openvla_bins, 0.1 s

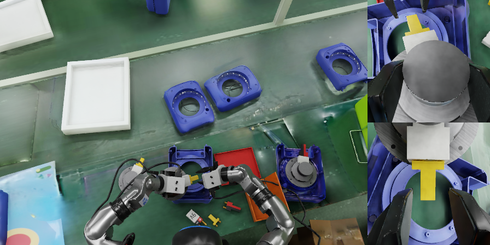R 57 198 1059, -79 20 59, -23 -97 2, 31. L -21 216 1019, 58 20 79, -9 98 -18, 52. Camera 1167, 0 -42 -91

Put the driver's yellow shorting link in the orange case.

126 129 130 128 128 128 93 128 128 128 128 128 128 35
